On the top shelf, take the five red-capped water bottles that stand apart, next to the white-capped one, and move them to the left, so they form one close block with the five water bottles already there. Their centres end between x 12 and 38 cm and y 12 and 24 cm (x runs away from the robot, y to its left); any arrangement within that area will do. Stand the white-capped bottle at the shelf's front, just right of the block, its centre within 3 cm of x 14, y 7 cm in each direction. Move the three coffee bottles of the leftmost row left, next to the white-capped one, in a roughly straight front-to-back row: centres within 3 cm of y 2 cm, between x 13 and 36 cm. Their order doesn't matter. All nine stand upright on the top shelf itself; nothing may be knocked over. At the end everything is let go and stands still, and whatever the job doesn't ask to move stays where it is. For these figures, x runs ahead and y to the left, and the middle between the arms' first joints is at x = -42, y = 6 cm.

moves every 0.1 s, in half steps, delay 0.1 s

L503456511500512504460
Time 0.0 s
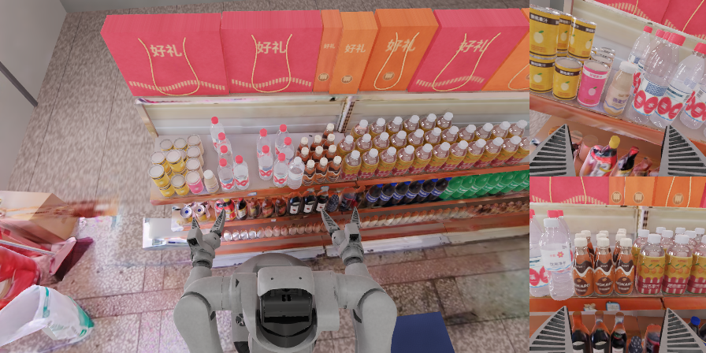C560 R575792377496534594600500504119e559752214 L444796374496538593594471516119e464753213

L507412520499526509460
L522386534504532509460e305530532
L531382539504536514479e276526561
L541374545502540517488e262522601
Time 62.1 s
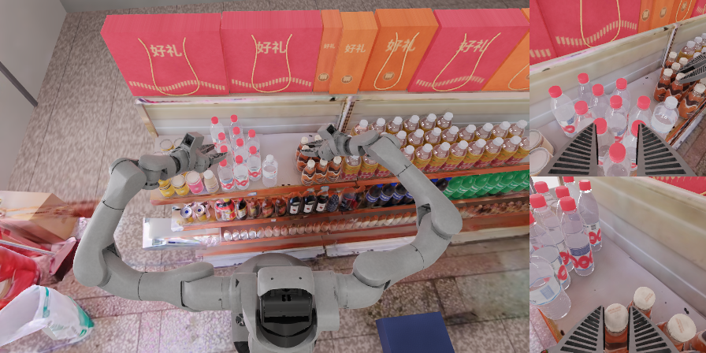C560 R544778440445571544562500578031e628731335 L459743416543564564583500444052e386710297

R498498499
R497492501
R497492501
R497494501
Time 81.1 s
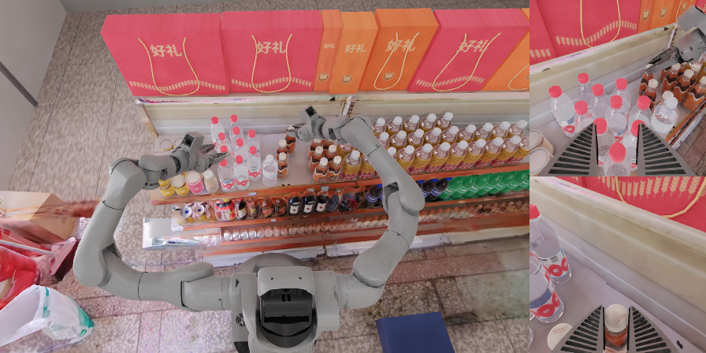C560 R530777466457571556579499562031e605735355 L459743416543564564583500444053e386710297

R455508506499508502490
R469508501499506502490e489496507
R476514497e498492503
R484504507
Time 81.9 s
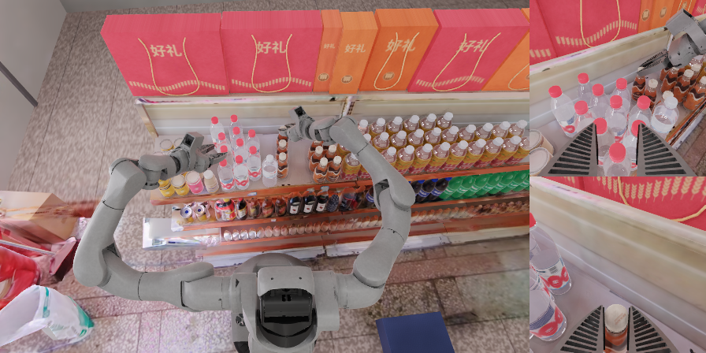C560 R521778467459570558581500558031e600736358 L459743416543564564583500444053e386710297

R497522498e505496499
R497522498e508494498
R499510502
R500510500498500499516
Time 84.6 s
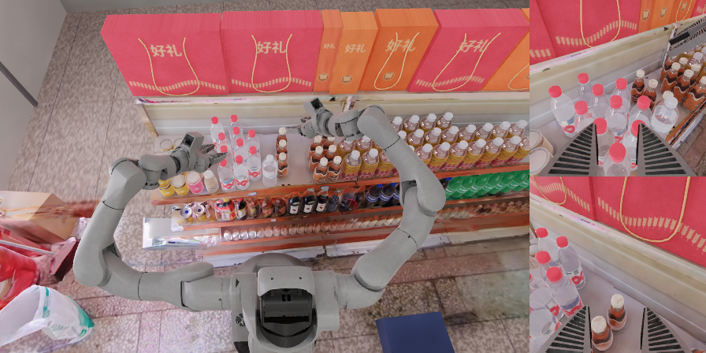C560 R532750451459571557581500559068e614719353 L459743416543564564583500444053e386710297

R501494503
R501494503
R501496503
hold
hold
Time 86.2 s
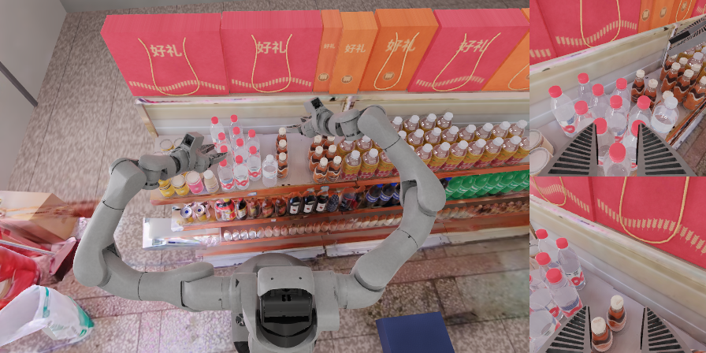C560 R532750451458571557581500559068e614719353 L459743416543564564583500444053e386710297

done
